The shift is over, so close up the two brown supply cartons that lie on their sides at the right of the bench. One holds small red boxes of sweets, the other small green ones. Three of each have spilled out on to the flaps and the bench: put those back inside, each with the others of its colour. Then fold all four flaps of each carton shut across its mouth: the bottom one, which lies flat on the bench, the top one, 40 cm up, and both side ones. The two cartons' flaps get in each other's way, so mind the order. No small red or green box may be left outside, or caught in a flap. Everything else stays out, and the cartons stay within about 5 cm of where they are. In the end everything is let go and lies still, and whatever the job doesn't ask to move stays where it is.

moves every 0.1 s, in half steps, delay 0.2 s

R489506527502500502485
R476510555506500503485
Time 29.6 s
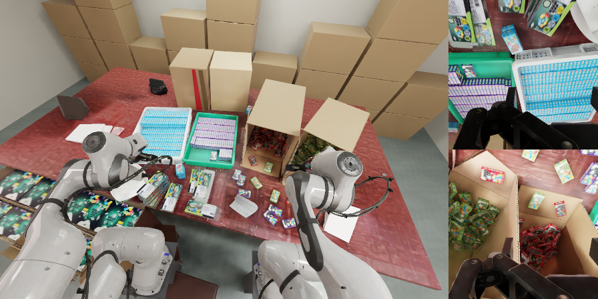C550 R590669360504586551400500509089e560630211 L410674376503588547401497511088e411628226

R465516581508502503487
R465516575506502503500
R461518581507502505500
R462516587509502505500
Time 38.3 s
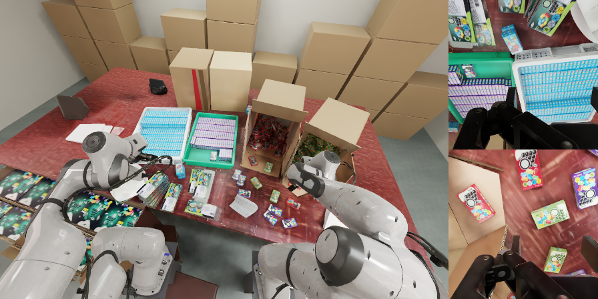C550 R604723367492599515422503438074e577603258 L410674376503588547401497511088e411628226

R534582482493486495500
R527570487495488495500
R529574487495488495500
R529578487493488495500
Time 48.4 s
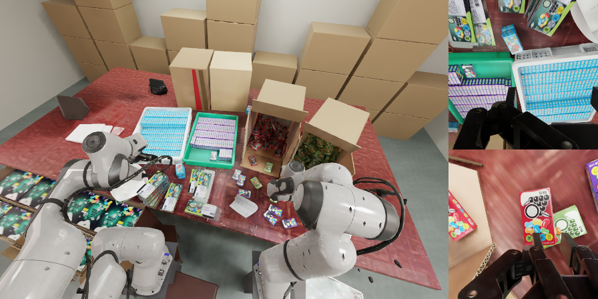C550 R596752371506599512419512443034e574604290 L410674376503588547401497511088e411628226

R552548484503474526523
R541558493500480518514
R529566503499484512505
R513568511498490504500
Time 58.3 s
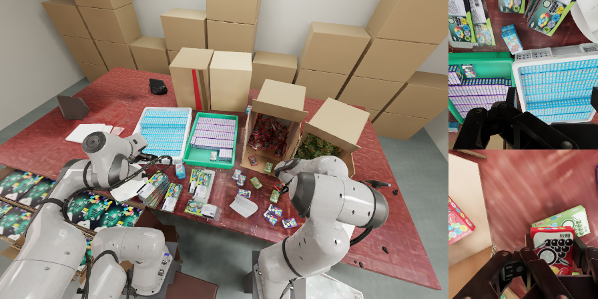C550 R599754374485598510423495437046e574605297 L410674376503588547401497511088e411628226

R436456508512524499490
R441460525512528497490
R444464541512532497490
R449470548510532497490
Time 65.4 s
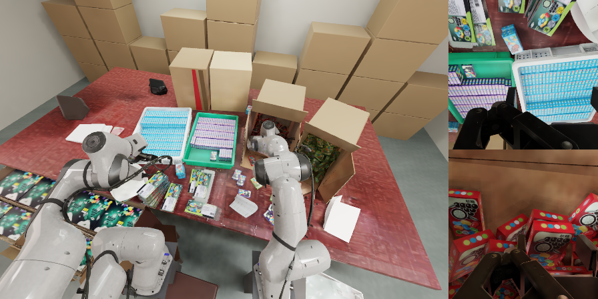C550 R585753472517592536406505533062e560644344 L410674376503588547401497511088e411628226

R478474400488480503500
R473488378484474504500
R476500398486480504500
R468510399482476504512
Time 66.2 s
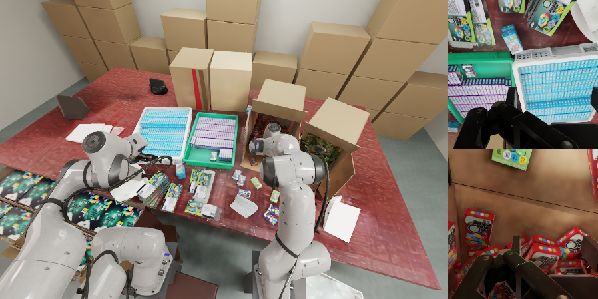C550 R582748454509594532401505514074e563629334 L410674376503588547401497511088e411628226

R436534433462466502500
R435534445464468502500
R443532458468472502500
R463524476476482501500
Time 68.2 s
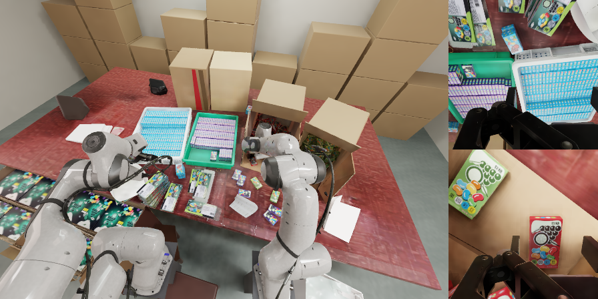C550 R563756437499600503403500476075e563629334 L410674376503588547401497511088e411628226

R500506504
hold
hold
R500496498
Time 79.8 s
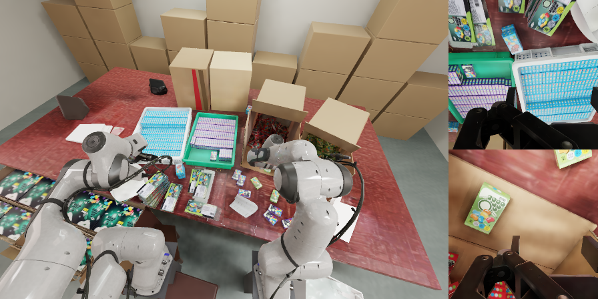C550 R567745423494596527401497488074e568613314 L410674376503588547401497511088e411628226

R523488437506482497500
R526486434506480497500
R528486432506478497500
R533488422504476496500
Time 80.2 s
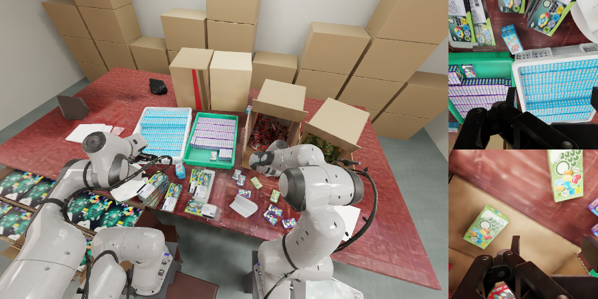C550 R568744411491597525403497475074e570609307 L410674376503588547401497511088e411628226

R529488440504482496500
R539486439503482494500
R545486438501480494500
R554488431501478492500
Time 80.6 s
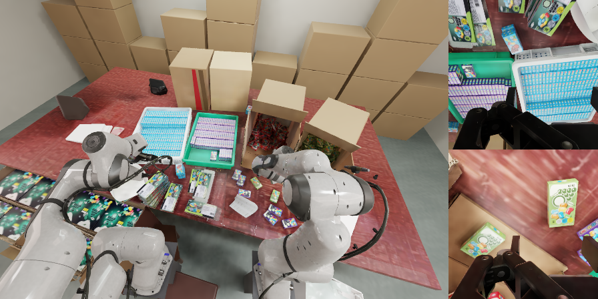C550 R571744399489597523407498462074e570606299 L410674376503588547401497511088e411628226

R546488448501484494500
R557488453499484492500
R565488456499484490500
R579488452496482486500
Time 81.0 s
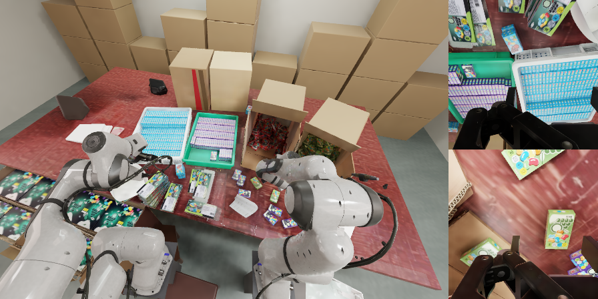C550 R577744389490597521412501452074e569604293 L410674376503588547401497511088e411628226

R568488466499486488500
R574490465499486488500
R578490465498484486500
R588492459496482484500
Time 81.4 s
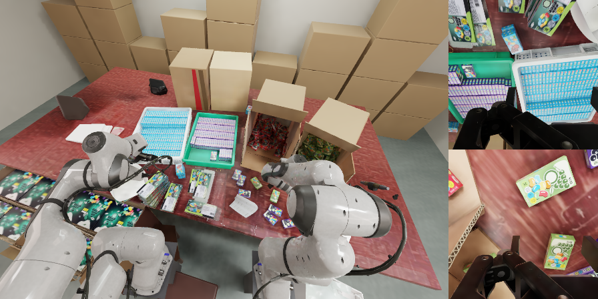C550 R584745382492598518417504444074e569603288 L410674376503588547401497511088e411628226

R573490469499486488500
R580494480499484488500
R587498490496480486500
R602504494494476485500
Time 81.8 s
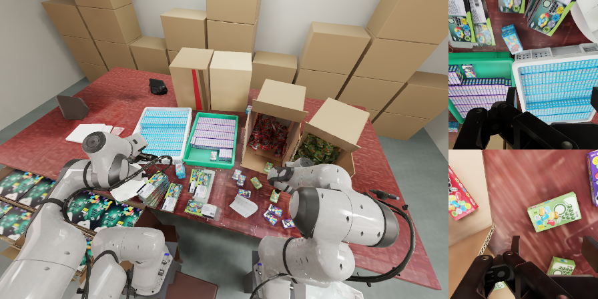C550 R595745374497599515424507436074e570602285 L410674376503588547401497511088e411628226

R606514514493474489500
R607522536493472493500
R608532558492470497500
R605540574490470497500
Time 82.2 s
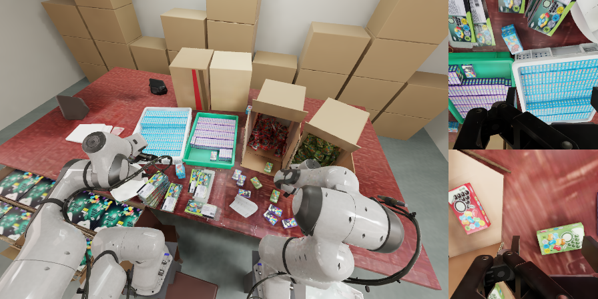C550 R604745370501599512432509427074e572602284 L410674376503588547401497511088e411628226

R605546584488472497500
R601550587488474497500
R586544576492480497500
R579540569492484497500
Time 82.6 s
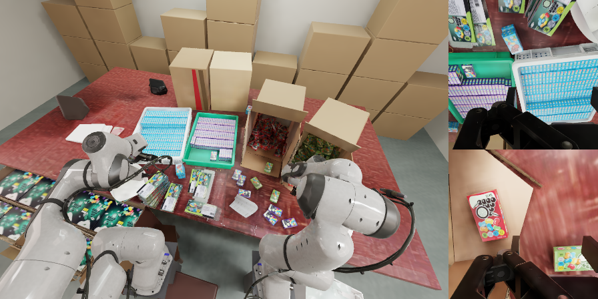C550 R617749376499600507447506416074e578605295 L410674376503588547401497511088e411628226

R572536560494486497500
R567528555494488497500
R564524549496490496500
R560522543496492496500
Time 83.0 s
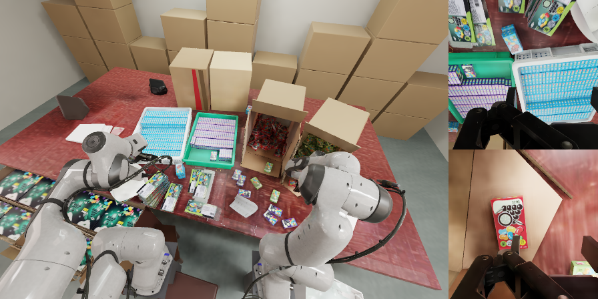C550 R624753383498600504455502410074e584610304 L410674376503588547401497511088e411628226

R555520538496494496500
R550520534497494494500
R548518533497496494500
R546518531497496494500
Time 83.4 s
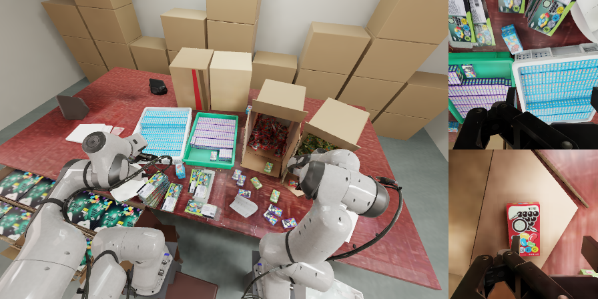C550 R628755387498600502460501408074e587612309 L410674376503588547401497511088e411628226

R546518531498496496500
R543516527
R541514521
R536512518
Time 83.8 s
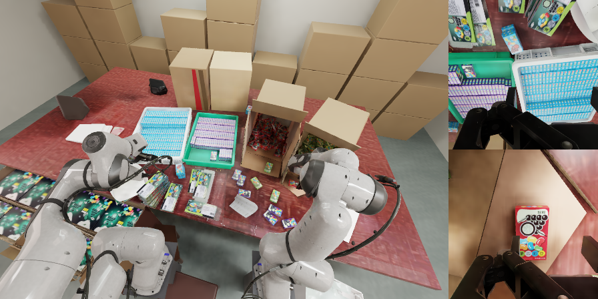C550 R630756389498600501464500407074e588614311 L410674376503588547401497511088e411628226

R532510516
R530510517
R530510517
R526510515
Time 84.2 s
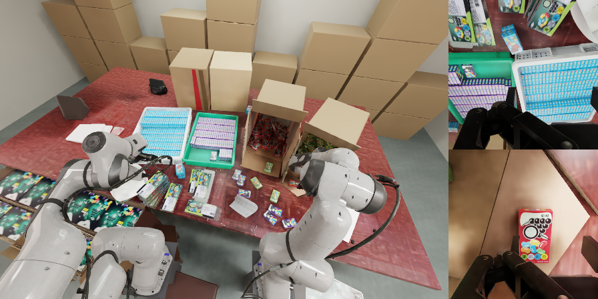C550 R631757389498600500464500407074e589615312 L410674376503588547401497511088e411628226

R519508510
R511506507
R502502504
hold
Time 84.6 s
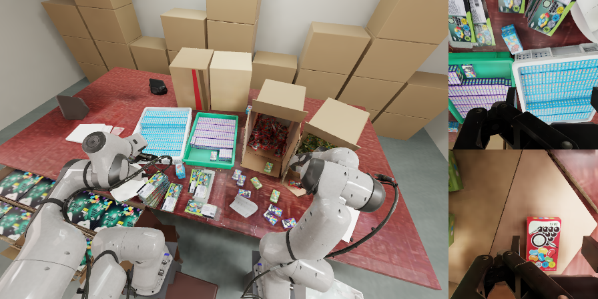C550 R634758391499600500465500407074e590616314 L410674376503588547401497511088e411628226

R496496498
R494496497
R494496497
R494496497
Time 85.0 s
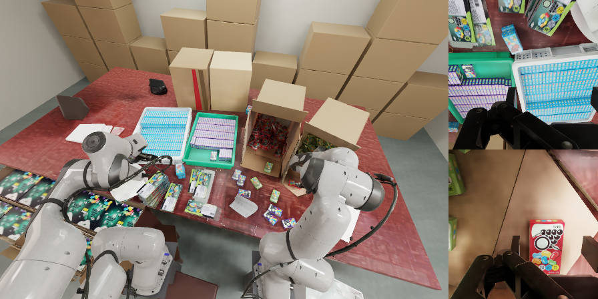C550 R635758392500600500463500407074e591617314 L410674376503588547401497511088e411628226

R494496497
R494496497
R496496496
R496496496
R498496496
R498496496
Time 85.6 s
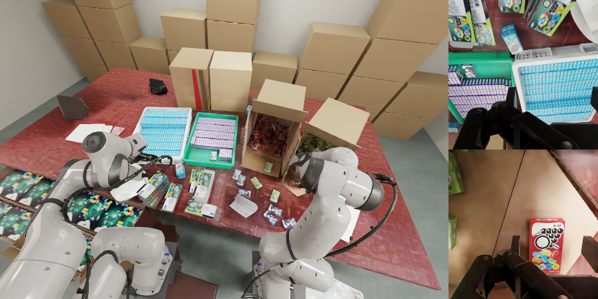C550 R635758392500600500463500407074e590617314 L410674376503588547401497511088e411628226

R498496496
R500498496
hold
hold
hold
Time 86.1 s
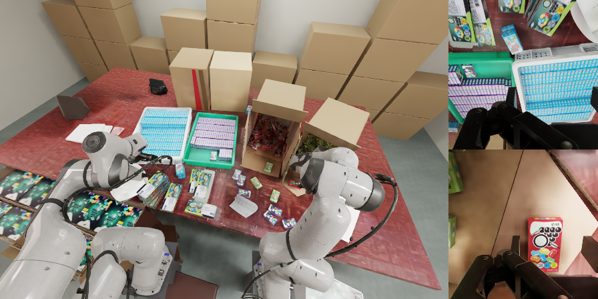C550 R634758392500600500463500407074e590616314 L410674376503588547401497511088e411628226

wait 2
R500528502
R498554500
R498566502
R503574508
R503560512
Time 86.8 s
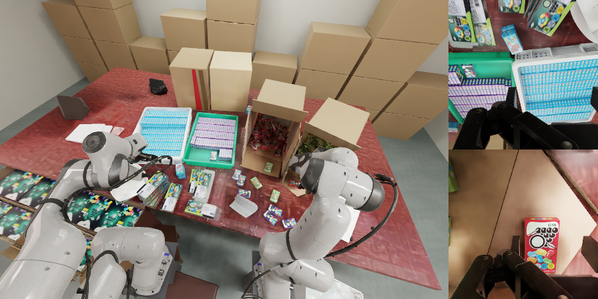C550 R634760390499600499463499407074e590617314 L410674376503588547401497511088e411628226

R506544515
R506528517
R506516519
R509512521504500498460
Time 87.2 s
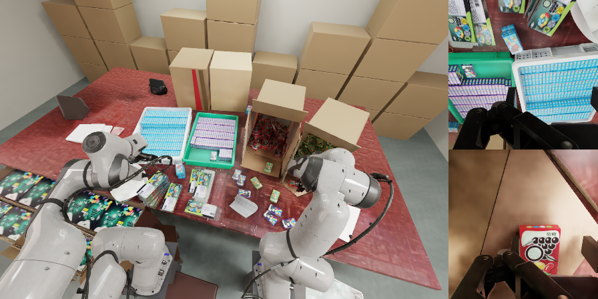C550 R633767389499600498463498407074e592620318 L410674376503588547401497511088e411628226

R506512519504500498460
R506512519502500498460
R506512517502500498460
R506512513500500500460
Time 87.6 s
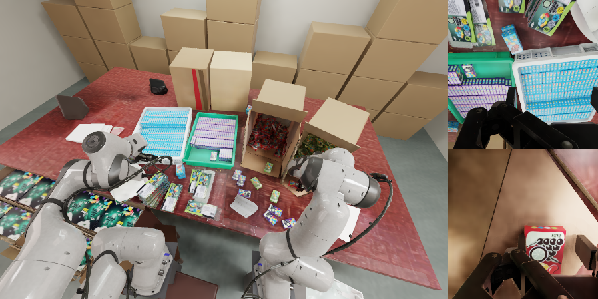C550 R633767390500600499463499407057e592620318 L410674376503588547401497511088e411628226

R505510507500500500460
R502462504500500500460
R500414502500500500460
R500416498500500500460
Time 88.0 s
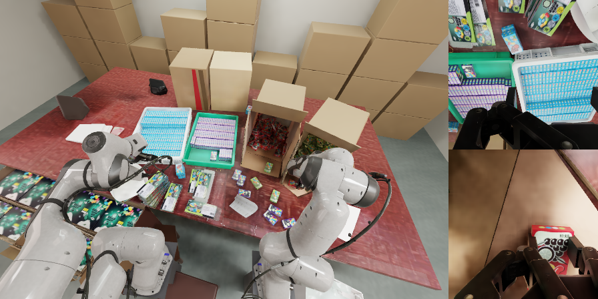C550 R634767392500600500463500407040e592620318 L410674376503588547401497511088e411628226

R495424491
R492448483
R489470479
R489482477
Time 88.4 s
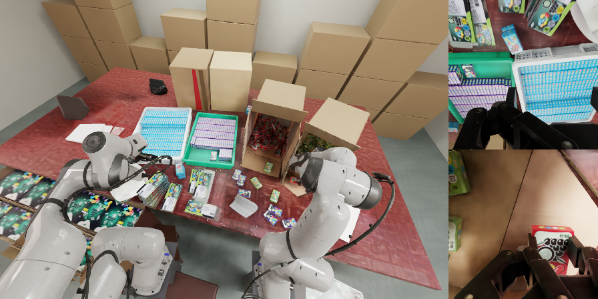C550 R635759394501600502463502407040e591618316 L410674376503588547401497511088e411628226

R489486475
R489484479
R492484485
R497486490
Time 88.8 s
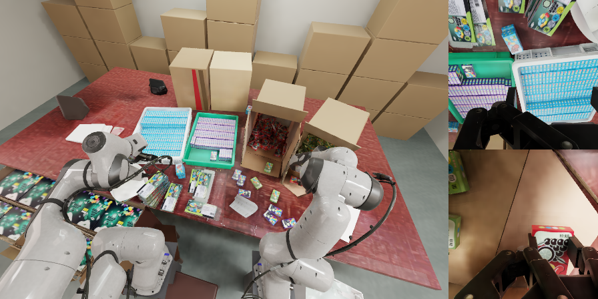C550 R635758393500600500463500407040e590617315 L410674376503588547401497511088e411628226

R500492496
hold
R502504502
R502506502
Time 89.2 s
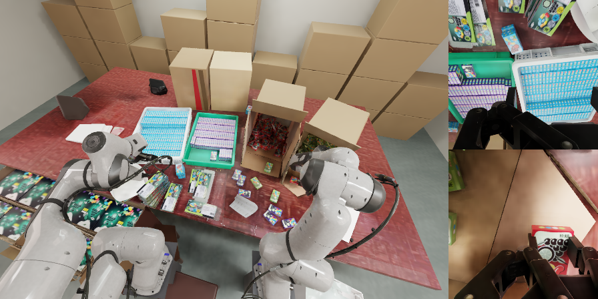C550 R634756391500600500463500407040e589615313 L410674376503588547401497511088e411628226

R502506504
R504506504
R504506504
R504506504
R504506504
R504504504
R504504504
R505502505
R505502505
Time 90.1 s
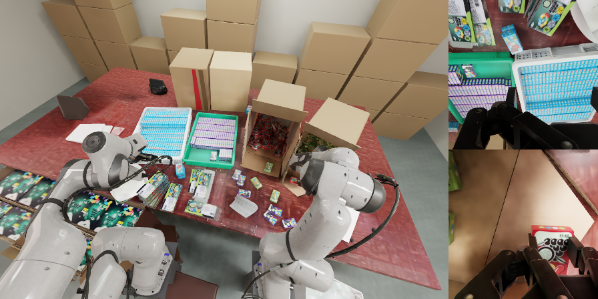C550 R633756391500600500463500407040e589615313 L410674376503588547401497511088e411628226

R484488488504508500490
R464476466506518501490
R443464446508524503490
R441462445508522503490
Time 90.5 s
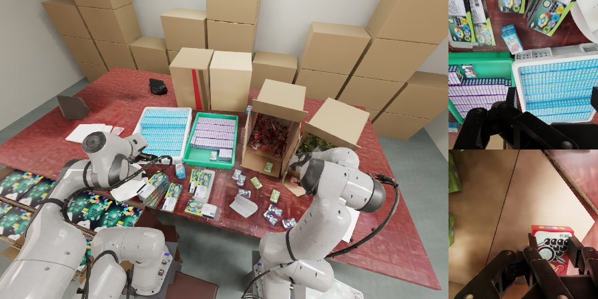C550 R634756391500600500462500408040e589615312 L410674376503588547401497511088e411628226

R430452438512524503490
R424446435512526503490
R415444428514530502490
R424450436512524503490
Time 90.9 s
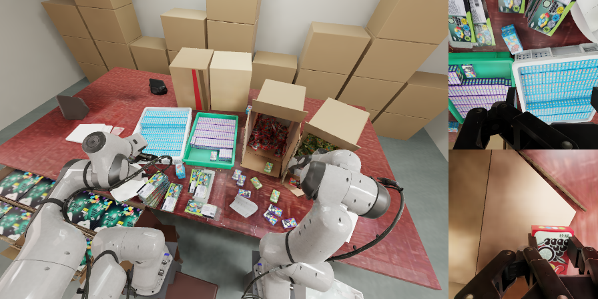C550 R629754385500600502452502412040e586611306 L410674376503588547401497511088e411628226

R418450439514528502490
R415450442515532504490
R409450444515534504490
R399452464517536504490
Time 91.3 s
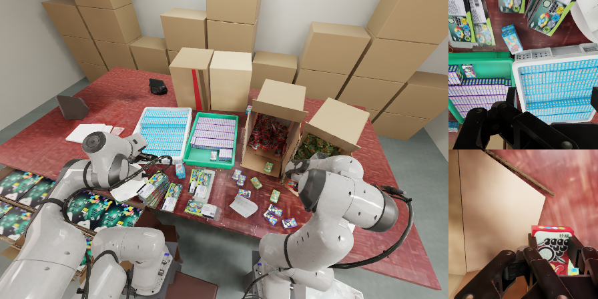C550 R621749378499600506442504419040e580606297 L410674376503588547401497511088e411628226

R393454484516540502490
R401462498516536502490
R405470517514536502490
R413478532512534503490
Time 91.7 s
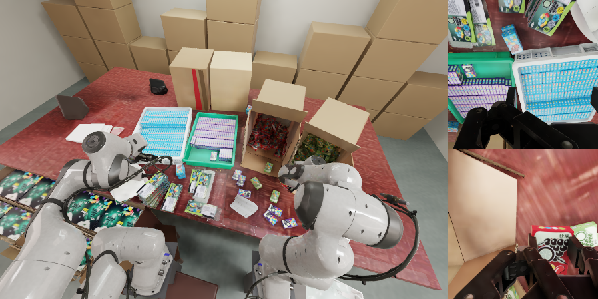C550 R610744374499599511429508430040e574603287 L410674376503588547401497511088e411628226

R415484546512534503490
R434490538510526503490
R437492544508526501490
R440494553508528501490
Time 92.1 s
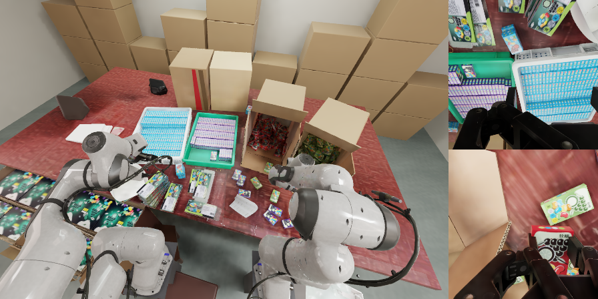C550 R596740380501598518417511446040e569602284 L410674376503588547401497511088e411628226

R433496566508530501490
R444498557506524503490
R451502566508526503490
R459502575508528503490
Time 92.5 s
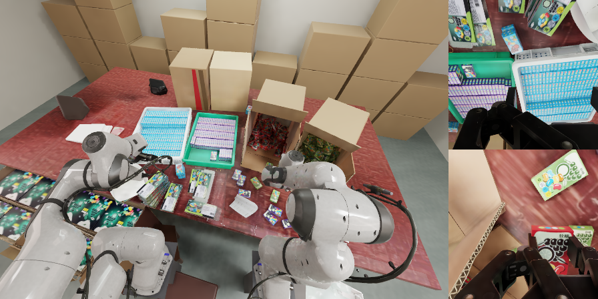C550 R588739386504598521411513456040e568602285 L410674376503588547401497511088e411628226

R458504588510532503490
R466506572508526503490
R475508579509526505490
R482508587509526505490
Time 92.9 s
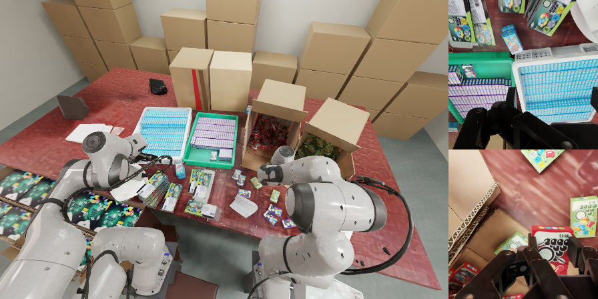C550 R581738397507597524405514471040e569604292 L410674376503588547401497511088e411628226

R485506598511530505490
R486506582509524505490
R490510586507524505490
R492510590506526503490
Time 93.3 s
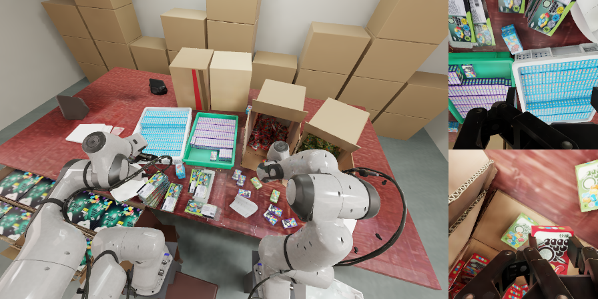C550 R579738408509596528402514485040e572606300 L410674376503588547401497511088e411628226

R496508599508528503490
R496508581506522501490
R498510583504524502490
R500510587504526502490
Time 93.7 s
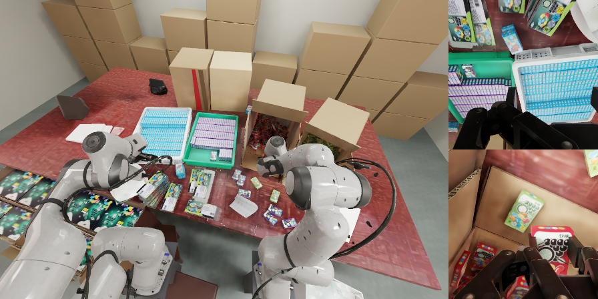C550 R578738419510594531401512497040e574609307 L410674376503588547401497511088e411628226

R501506597506530501490
R499506581504524500490
R502508582504522500490
R506510586504522500490
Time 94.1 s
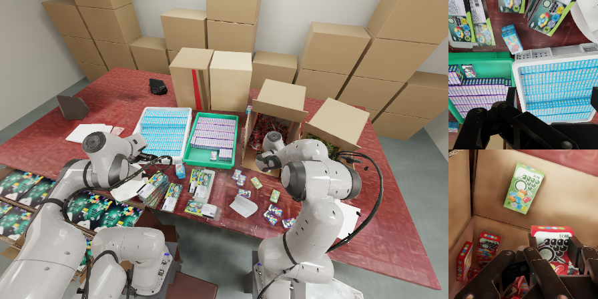C550 R578739433513593534401510512040e574614316 L410674376503588547401497511088e411628226

R511508595506524501490
R509508579504518500490
R514510583504518502490
R516510587502518502490
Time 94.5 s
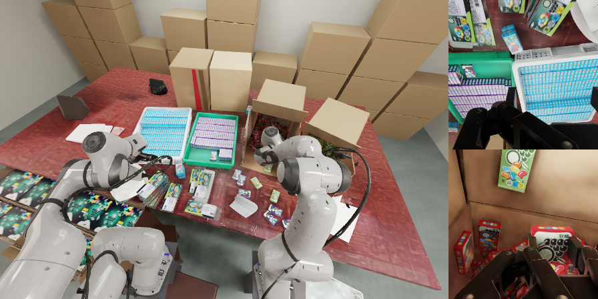C550 R579739443515592536403508521040e574619323 L410674376503588547401497511088e411628226

R519510590502518504490
R514508581502516504490
R508512572502514504490
R505514562500512504490
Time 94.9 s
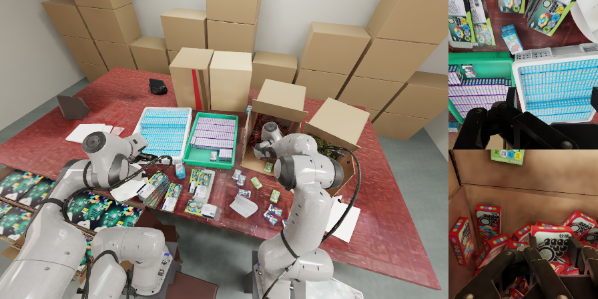C550 R582739455518591537405506530040e574625329 L410674376503588547401497511088e411628226

R504514552500510504490
R501512544500508504490
R500510536500508502490
R499508528498506502490
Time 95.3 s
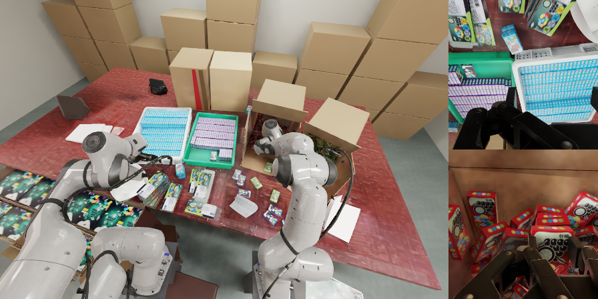C550 R585741465518590539407503536039e575632335 L410674376503588547401497511088e411628226

R497510523496506502490
R496512519
R494516515
R493518513
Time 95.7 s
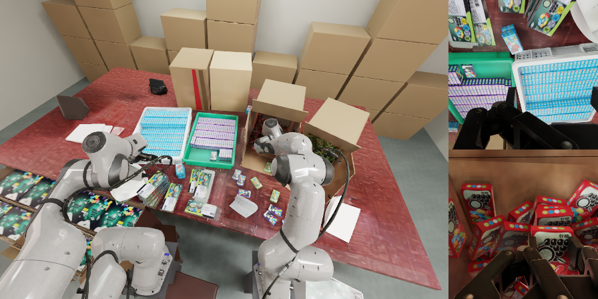C550 R587742469518590539408502538039e575635338 L410674376503588547401497511088e411628226

R491514509
R491510505
R490504501496500500523
R490502499496500500523
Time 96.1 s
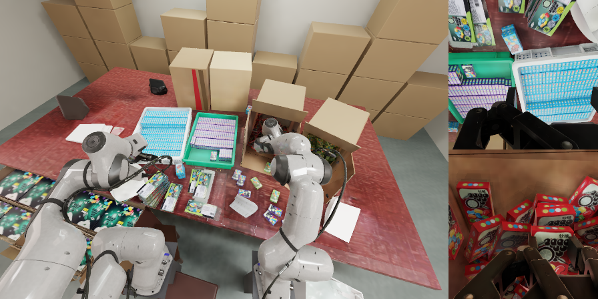C550 R587744471518590539408502539039e576638340 L410674376503588547401497511088e411628226

R490500497496500500523
R490500497496500500516
R492502497498500500508
R494502499
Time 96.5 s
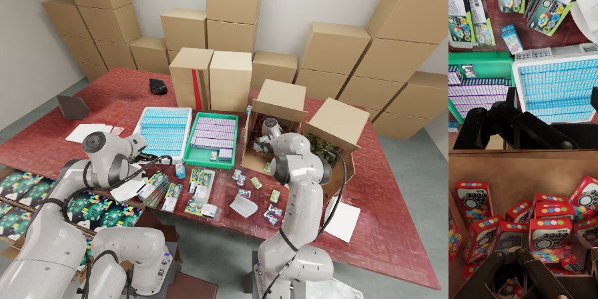C550 R587744471518590539408502539059e575638340 L410674376503588547401497511088e411628226

R500502498
hold
R504500498
hold
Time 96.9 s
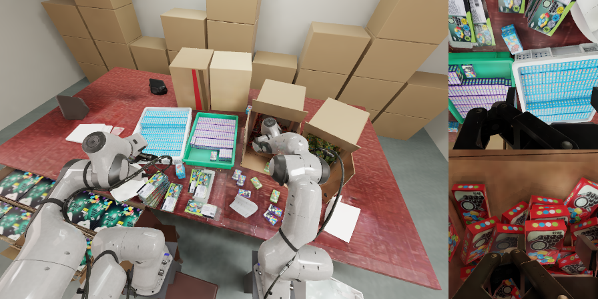C550 R586744471518591538408502539063e574638340 L410674376503588547401497511088e411628226

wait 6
R491482479
R483462460
R472460431494490501500
R459462408490480501500
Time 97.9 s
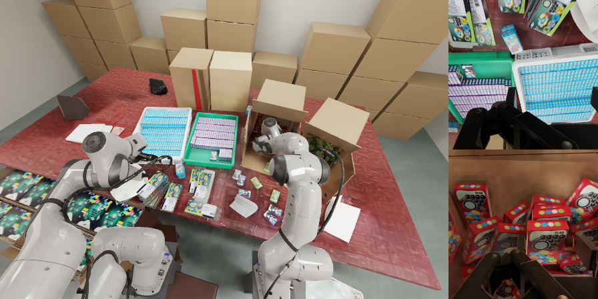C550 R586744471518591538408502539063e574637340 L410674376503588547401497511088e411628226

R453468393486472500500
R467476407488478501500
R472482403488478501512
R476486398488476499512
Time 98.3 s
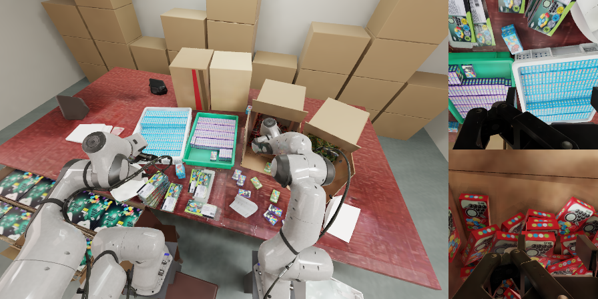C550 R581741462515592535405504531063e574631335 L410674376503588547401497511088e411628226

R473490388486472500510
R479488408490478501500
R481486406490476499500
R486484401490474499500
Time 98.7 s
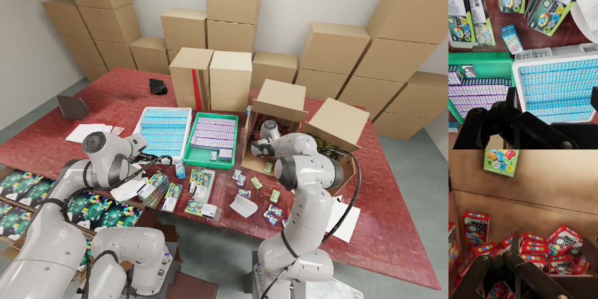C550 R577741451512594531402506519075e574624329 L410674376503588547401497511088e411628226

R485486391490470497500
R489484411492476497500
R489488407492476497500
R486494403492474497500
